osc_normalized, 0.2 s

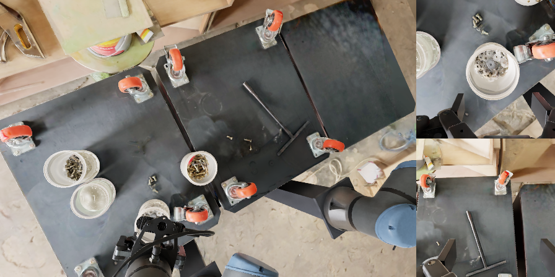R 370 -339 561, 50 2 -86, -1 -100 -3, 88. L 277 314 255, 0 0 -100, -65 -76 0, 76. Camera 456 212 829, -3 -23 -97, -43 -87 22

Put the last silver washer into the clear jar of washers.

[0.000, 0.000, 0.000, 0.000, 0.000, 0.000, -1.00, -0.001, -0.001, 0.016, -0.001, 0.004, 0.000, -1.00]
